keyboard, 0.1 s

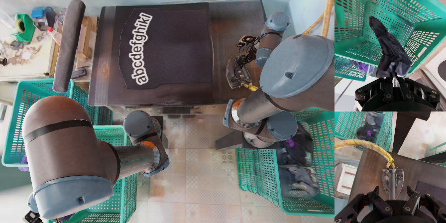R 363 883 485, 0 100 0, -96 0 -27, 87. L -589 848 -179, -47 86 -18, 36 0 -93, 9. Camera 1036, -8 96 26, 100 8 0

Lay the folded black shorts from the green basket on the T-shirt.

L> d7 r27 w5 e2 x9
